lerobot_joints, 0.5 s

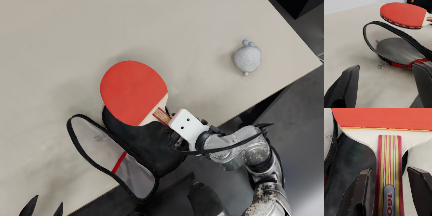R joints -18 -31 -15 -43 99 92 -56, 283 -131 136, 81 23 -54, 35 -93 12, 32. L joints 9 49 32 -26 -44 38 -58, 261 182 185, 65 -73 -21, -75 -66 1, 50. Camera 110 3 844, 29 -18 -94, -54 -84 0
{"right_j1.pos": -17.9, "right_j2.pos": -30.9, "right_j3.pos": -15.2, "right_j4.pos": -43.5, "right_j5.pos": 99.0, "right_j6.pos": 92.0, "right_j7.pos": -55.5, "right_grip.pos": 39, "left_j1.pos": 8.9, "left_j2.pos": 48.7, "left_j3.pos": 32.5, "left_j4.pos": -25.7, "left_j5.pos": -44.5, "left_j6.pos": 38.2, "left_j7.pos": -57.6, "left_grip.pos": 61}

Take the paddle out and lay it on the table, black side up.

{"right_j1.pos": 0.3, "right_j2.pos": -55.4, "right_j3.pos": -19.9, "right_j4.pos": -44.0, "right_j5.pos": 35.6, "right_j6.pos": 40.8, "right_j7.pos": 30.6, "right_grip.pos": 0, "left_j1.pos": 8.9, "left_j2.pos": 48.7, "left_j3.pos": 32.5, "left_j4.pos": -25.7, "left_j5.pos": -44.5, "left_j6.pos": 38.2, "left_j7.pos": -57.6, "left_grip.pos": 62}
